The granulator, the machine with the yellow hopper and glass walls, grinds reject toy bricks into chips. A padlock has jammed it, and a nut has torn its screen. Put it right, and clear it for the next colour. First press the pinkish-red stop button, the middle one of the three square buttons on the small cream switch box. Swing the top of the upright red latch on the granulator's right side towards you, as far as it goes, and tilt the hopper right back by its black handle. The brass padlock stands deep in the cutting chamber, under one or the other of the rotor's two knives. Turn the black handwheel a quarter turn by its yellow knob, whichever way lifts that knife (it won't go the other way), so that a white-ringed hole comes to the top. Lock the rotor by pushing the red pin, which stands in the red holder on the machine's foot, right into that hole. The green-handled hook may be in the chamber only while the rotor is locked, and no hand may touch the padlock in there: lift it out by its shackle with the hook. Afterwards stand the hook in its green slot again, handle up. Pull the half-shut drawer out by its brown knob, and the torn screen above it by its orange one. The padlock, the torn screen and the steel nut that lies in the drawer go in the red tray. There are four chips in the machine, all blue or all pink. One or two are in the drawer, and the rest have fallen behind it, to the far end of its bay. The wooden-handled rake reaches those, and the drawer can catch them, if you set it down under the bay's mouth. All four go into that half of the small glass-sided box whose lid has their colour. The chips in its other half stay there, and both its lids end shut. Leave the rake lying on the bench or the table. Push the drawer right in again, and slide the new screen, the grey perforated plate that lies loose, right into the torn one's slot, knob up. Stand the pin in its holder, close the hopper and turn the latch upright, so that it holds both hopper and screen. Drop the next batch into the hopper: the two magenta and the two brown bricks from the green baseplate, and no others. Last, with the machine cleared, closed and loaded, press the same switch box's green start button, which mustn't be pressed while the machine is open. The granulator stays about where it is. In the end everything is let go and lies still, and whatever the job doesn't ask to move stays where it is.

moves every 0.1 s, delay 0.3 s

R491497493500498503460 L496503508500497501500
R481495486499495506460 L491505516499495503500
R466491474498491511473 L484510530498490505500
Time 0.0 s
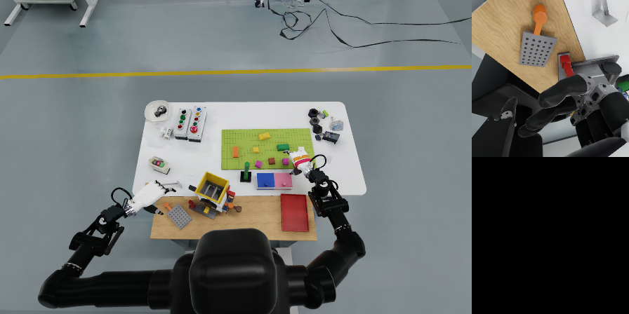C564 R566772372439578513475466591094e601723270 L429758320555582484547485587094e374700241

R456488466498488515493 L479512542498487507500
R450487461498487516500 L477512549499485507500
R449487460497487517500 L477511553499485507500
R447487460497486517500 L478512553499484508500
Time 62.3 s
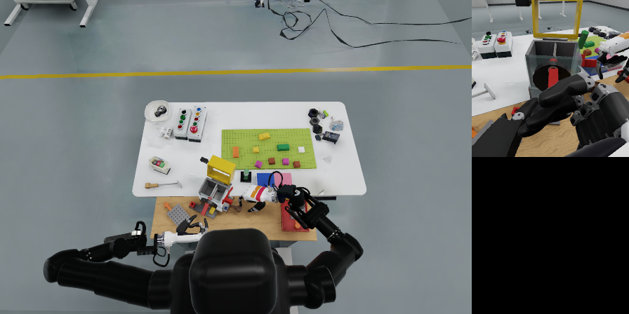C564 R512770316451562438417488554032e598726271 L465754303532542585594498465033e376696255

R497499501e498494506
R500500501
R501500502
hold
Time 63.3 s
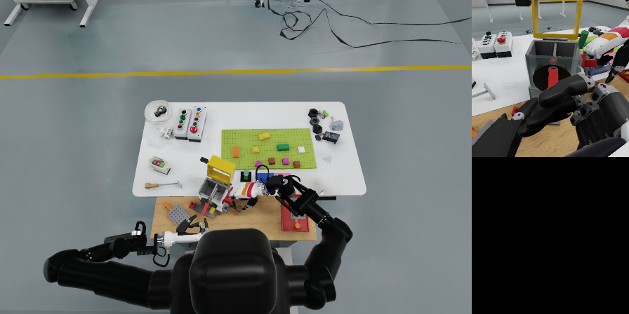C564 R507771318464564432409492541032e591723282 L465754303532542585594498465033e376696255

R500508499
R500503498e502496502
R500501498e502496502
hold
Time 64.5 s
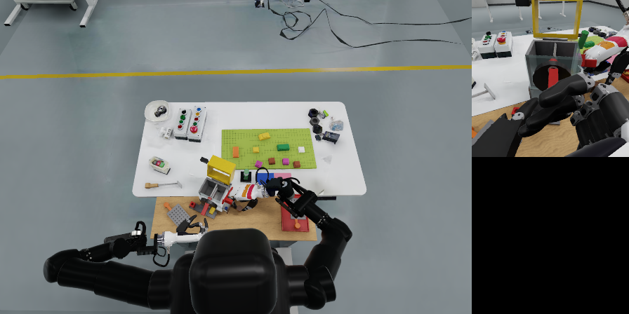C564 R507776317464564432409493541025e592723281 L465754303532542585594498465033e376696255

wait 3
R508500496
R517500492
R525500489
R529500488
R530500487
R530499486e523481485
R525499489e519480489
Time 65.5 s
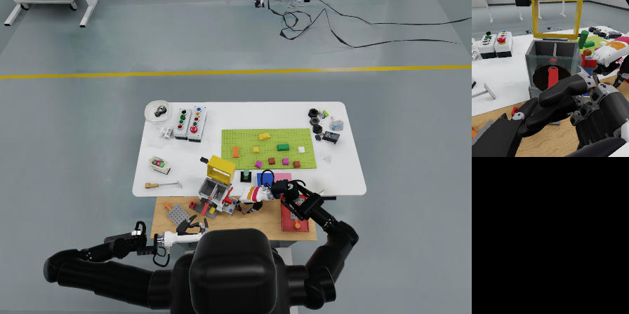C564 R514776314464564432409493541025e596721278 L465754303532542585594498465033e376696255

R522501492
R510499496
R503500498
hold
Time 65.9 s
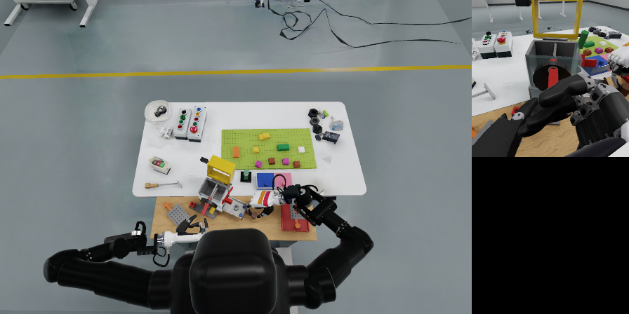C564 R525776309464564432409493541025e604715272 L465754303532542585594498465033e376696255

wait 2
R499508500
R499516500
R498524500
R497525500
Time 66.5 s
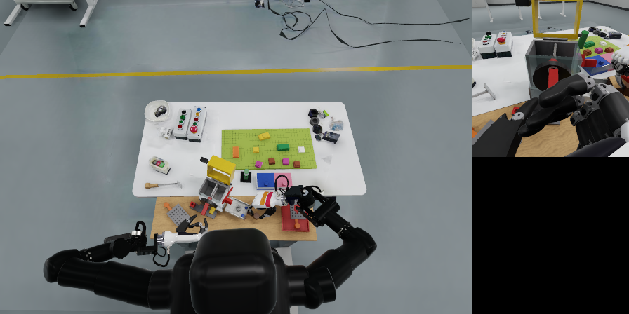C564 R526777309464564432409492541025e605715271 L465754303532542585594498465033e376696255

R493522501e491505509
R490518503e490503512
R490513507
R490510507
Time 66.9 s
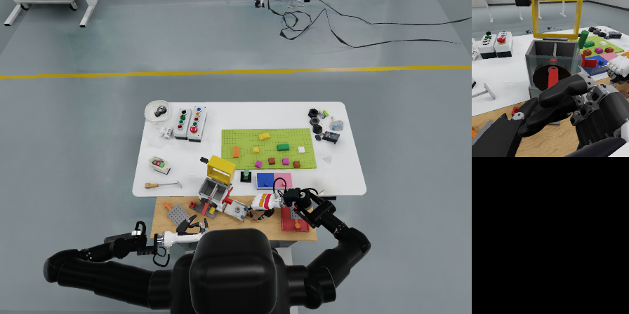C564 R525785309464564432409493542025e602718272 L465754303532542585594498465033e376696255

R494509504
R498508502
R500505501
R500502500e499496504
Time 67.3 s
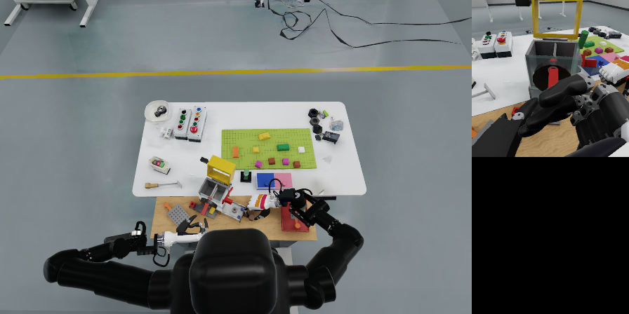C564 R521791310464564432409493541025e599720276 L465754303532542585594498465033e376696255

Re500496504
R502501501
R502501501
R501501501
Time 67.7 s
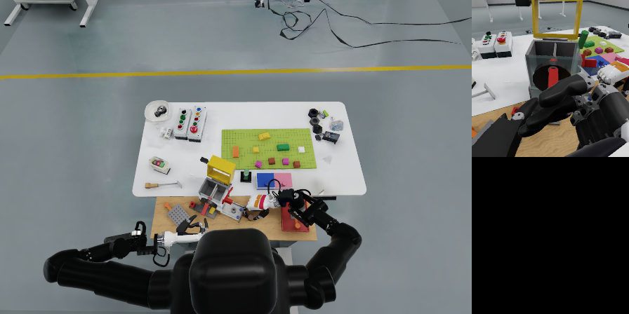C564 R521792310463563432409492541025e598721277 L465754303532542585594498465033e376696255

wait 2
R501501501500500500514
R501501501500500500512
R501501500500500500508
hold
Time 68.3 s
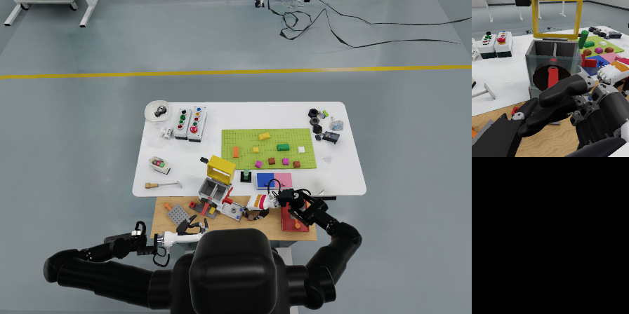C564 R521792310464563432409492541025e598720277 L465754303532542585594498465033e376696255

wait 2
R499490500
R499482500
R498478503501504499500
R496479504501507498500
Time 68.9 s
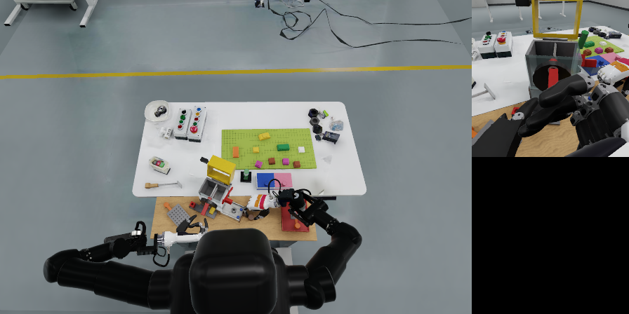C564 R521791310464564432409492541027e598720277 L465754303532542585594498465033e376696255

R486486503501513497500
R478493502501520496500
R470501500499524496500
R465506503498526495500e482527499
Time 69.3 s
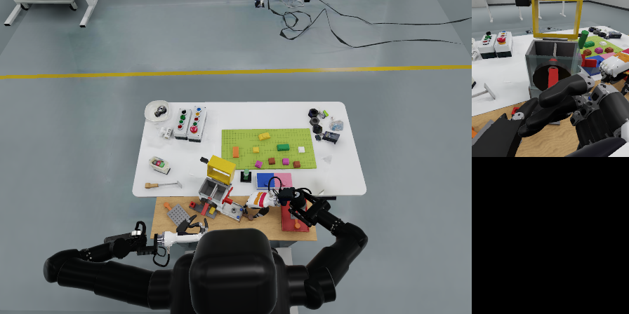C564 R519783313458566438414494552027e600718275 L465754303532542585594498465033e376696255

R466508507497524496500e474529504
R469508510497521497500
R478506511497515498500
R484504508498510499500
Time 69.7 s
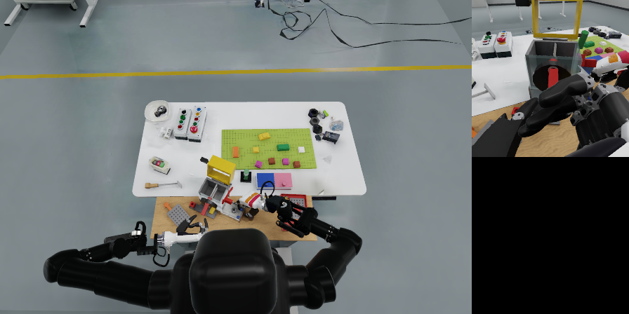C564 R508785316445569454436500577027e597725274 L465754303532542585594498465033e376696255

R493502506499505499500
R496500501
hold
hold
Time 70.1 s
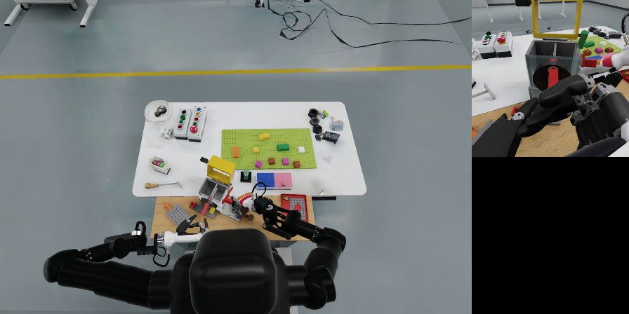C564 R500787320439570463453505588027e588732276 L465754303532542585594498465033e376696255

hold
R498507502500502500500
R495514503500504500500
R496517500499503500500
R498516498
R500510499
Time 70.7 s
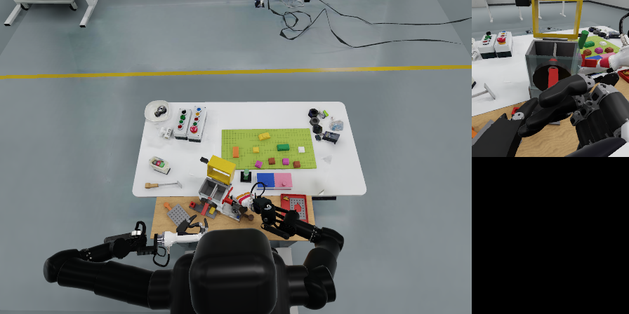C564 R500789321438570465454504589027e586733276 L465754303532542585594498465033e376696255

R503508497
R500500500500500500500
R500500500
hold
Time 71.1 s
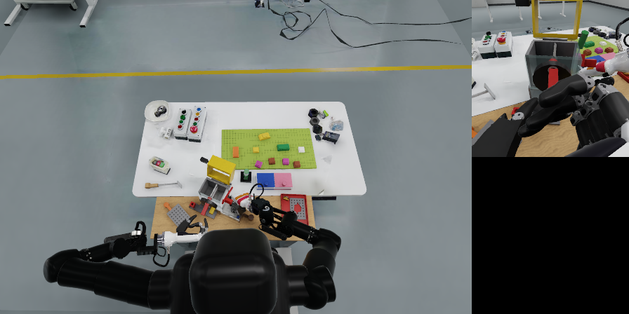C564 R498791321437569466456504590027e585735275 L465754303532542585594498465033e376696255

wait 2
R502500499504503502500
R502499498509505505500
R501501494508505505500
R501504494506504504500
R501507496503502502500e499510483
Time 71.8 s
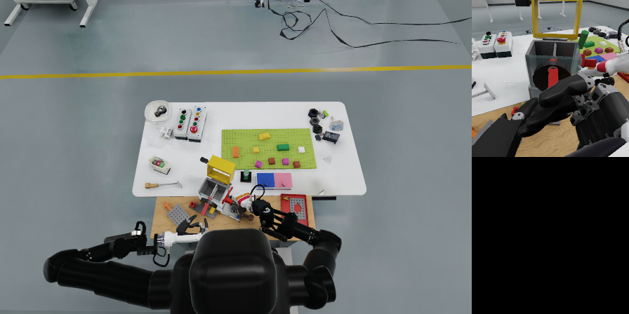C564 R499791322433570474459495591027e586736272 L465754303532542585594498465033e376696255

R501512496e496510487
R501511496
R500500500500500500500
R500500500500500500500
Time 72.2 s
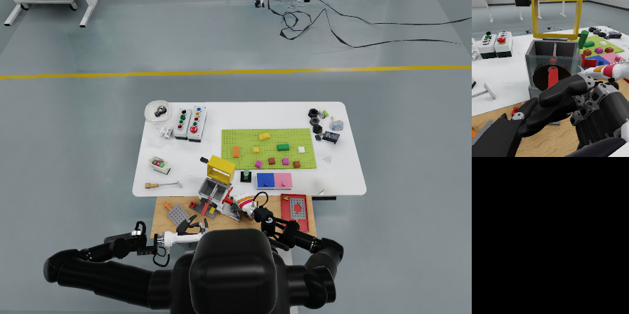C564 R498791321429568481462487592027e587739267 L465754303532542585594498465033e376696255

R500498501
hold
hold
hold
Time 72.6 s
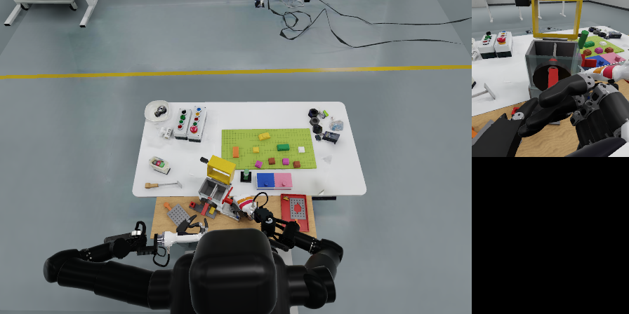C564 R499792321430568480462488592027e587739266 L465754303532542585594498465033e376696255

hold
R500501499
R499501498499500499500
R499502498
R498502498
R498503499e495507491
R499503500e494509490
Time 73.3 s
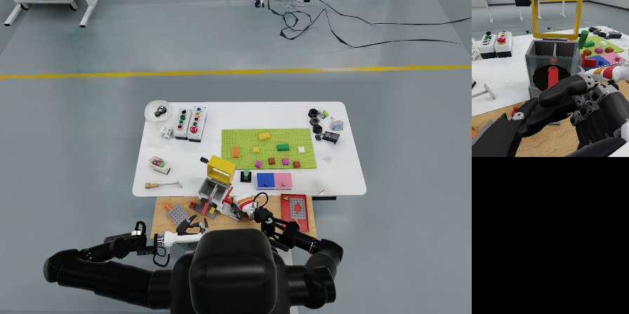C564 R499793321430569480462489592027e586739266 L465754303532542585594498465033e376696255

R499502499
hold
hold
hold
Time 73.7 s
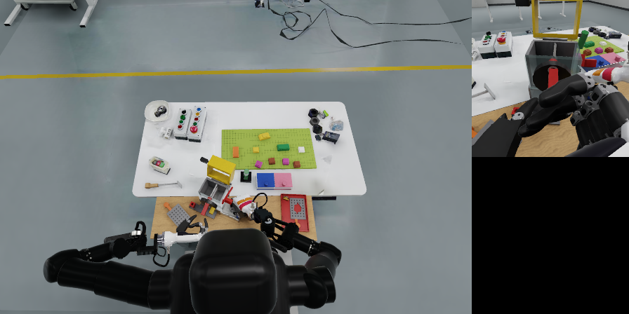C564 R499794321430569480462489592027e585741264 L465754303532542585594498465033e376696255

R499500499500500500478
R499500499500500500478
R499500500500500500490
R500500500500500500491
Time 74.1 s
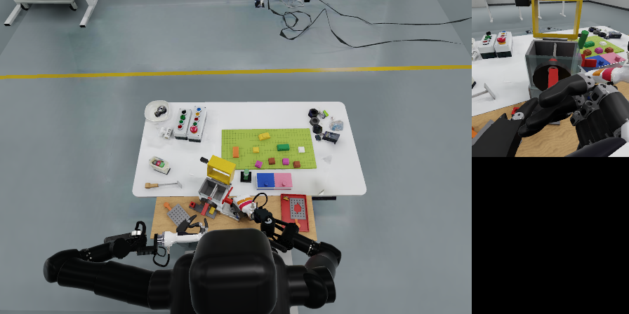C564 R499794321430569480462489592024e585741264 L465754303532542585594498465033e376696255

R500500500500500500491
R500500500500500500491
hold
hold
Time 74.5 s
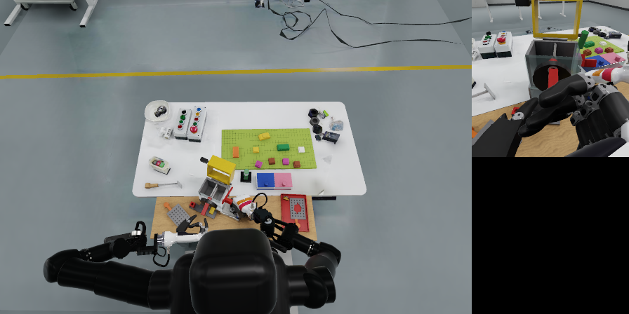C564 R498794320430569480462489592021e585741264 L465754303532542585594498465033e376696255

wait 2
R502492499
R503485499
R505479500
R507478500500501500490
R521481500500505500490e510501481
R533485500501508501490e515501471
R550491498500512501490
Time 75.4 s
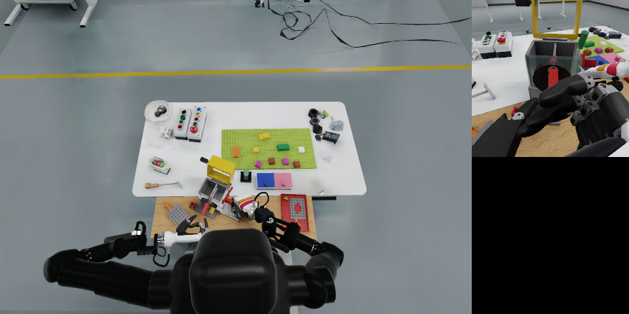C564 R500788320430569479463490592021e588740263 L465754303532542585594498465033e376696255

R561492497500514500490
R568496497500516499490
R569500497500516499490e524481455
R569506496499515499490e518481455
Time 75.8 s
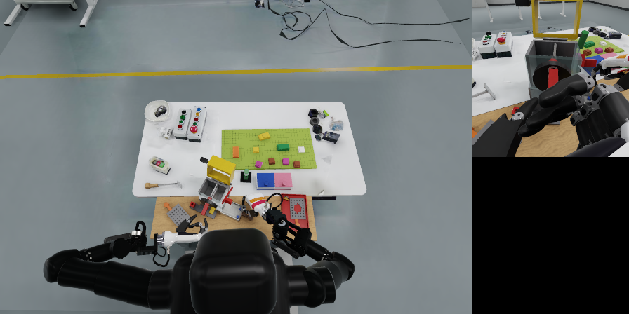C564 R518782320427568491477489597021e596737251 L465754303532542585594498465033e376696255

R568511496499516500490
R562515496499514500490
R555517496499512499490
R540513497499509499490
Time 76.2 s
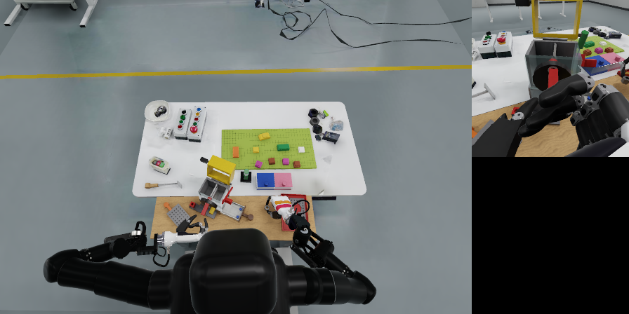C564 R542782319427568505496488599021e604730237 L465754303532542585594498465033e376696255

R527510498500507500490
R512504500500503500490
R505502499
hold
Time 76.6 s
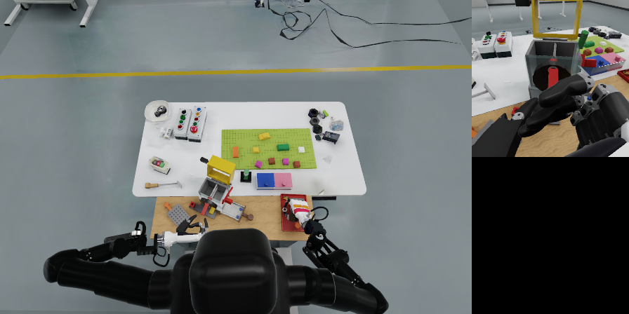C564 R561788318429569516512489599021e607724229 L465754303532542585594498465033e376696255

hold
hold
hold
R499506501
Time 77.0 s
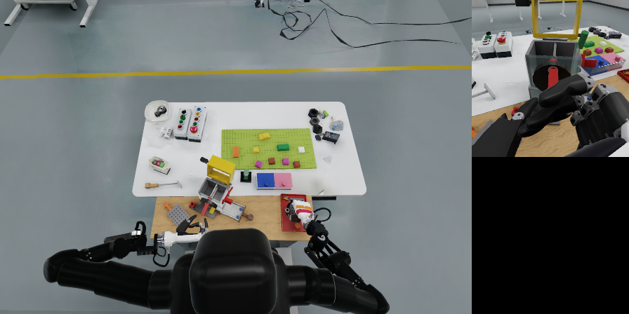C564 R563789318429569517513490599021e607724228 L465754303532542585594498465033e376696255

R499513501
R499514501
R499511501
R500505501
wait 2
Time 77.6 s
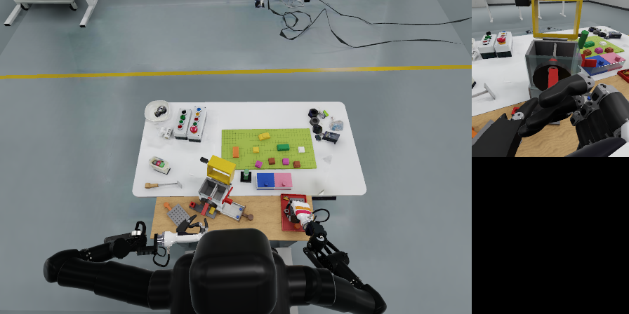C564 R563793318429569517513490599021e606725228 L465754303532542585594498465033e376696255

hold
R500500501501500500515 L500500500500500500495
R500500501501500500515 L500500500500500500495
R499500500500500500510
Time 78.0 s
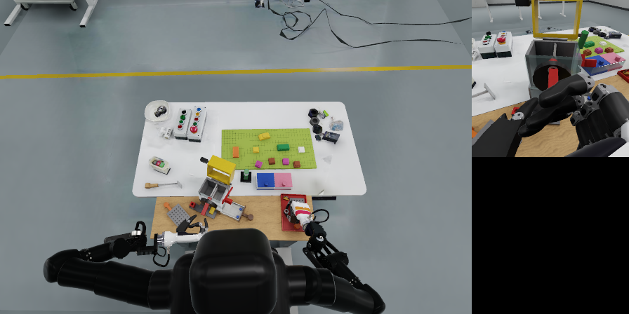C564 R563794318429569517513490599021e606726228 L465754303532542585594498465033e376696255

hold
hold
hold
R500490500 L490504499498494499500
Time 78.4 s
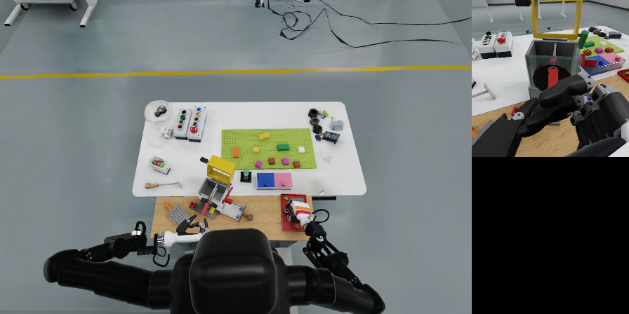C564 R563794318429569517513489598026e606726228 L465754303532542585594498465033e376696255

R500481500 L480509497496488498500
R499480503501496498500 L467516504493479496500
R496483506502493496500 L459520512492473495500
R491487515505485492500 L457524521491471495500
R487490521507479488500 L460524526490470494500
R486491524508476487500 L465522530491470494500
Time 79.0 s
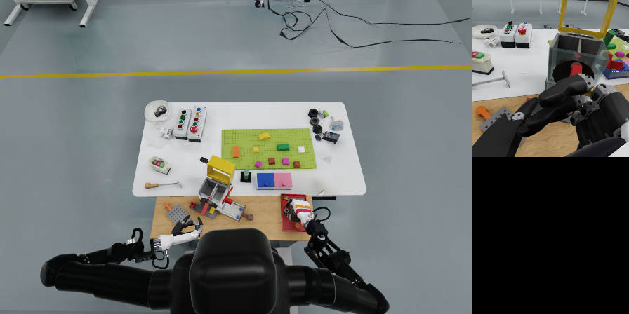C564 R562788319430570515510488599026e608723230 L455758305515546588599492487033e375696252

R484490526509475486500 L467524529490471494500
R484490527509475485500 L469521532491472494500e506551456
R483489527508474486500 L464533524486468492500e518571438
R484488527508474486500 L456540525483462491500e538591432
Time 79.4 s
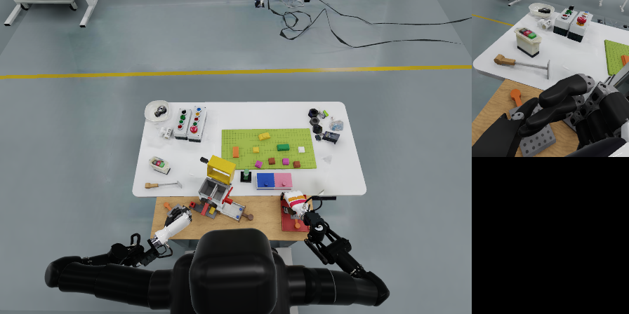C564 R557784326439579502477480595026e610722239 L439765318482555581594485531033e376702250

R485489528509475485500 L447543530482456489500e550594447
R485490526509475486500 L441544530482452488500e558589470
R484491525509474486500e494482541 L451542526483455487500e559574498
R485492524509475486500e493478541 L476530525488466488500
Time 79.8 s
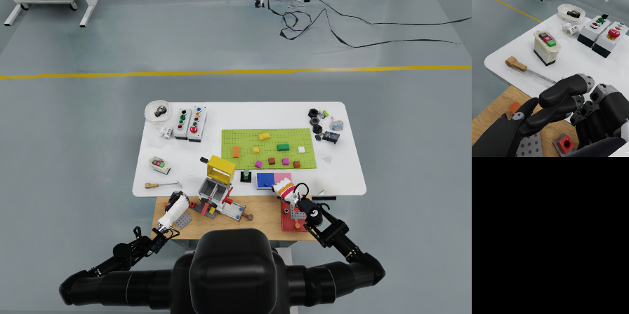C564 R550780336458591492439479577026e609720254 L431768332463561570580483558033e381721240

R489493523509475485500 L480515531493470491500
R491496519508476486500 L479510531495472492500e546529541
R491499515507478487500 L482510528495474493500e548523542
R495500511506484490500 L494512519495481493500
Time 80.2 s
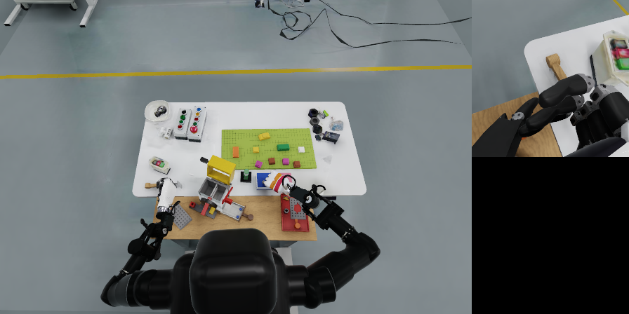C564 R544778346484598493410489542026e606713270 L409783344442579521526494596033e402747242

R498499508505489493500 L498507515497487495500
R500500504502495497500 L498501509499494498500
R500499502 L501499504e511503504
R500500501 Le508503500
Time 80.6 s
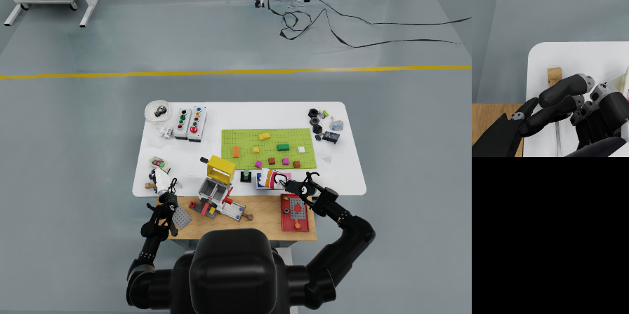C564 R541778350499600499402499518026e603706280 L403787352445583498497500600033e414753254

L504503499
L502502500
L502501500
hold
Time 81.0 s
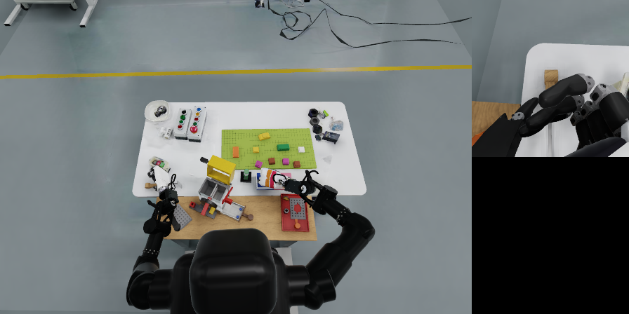C564 R541778350500600499401500517026e602704281 L403787353445583498495499600033e417754256

hold
R502507500
R503514500
R503516499
R502515499e495497507
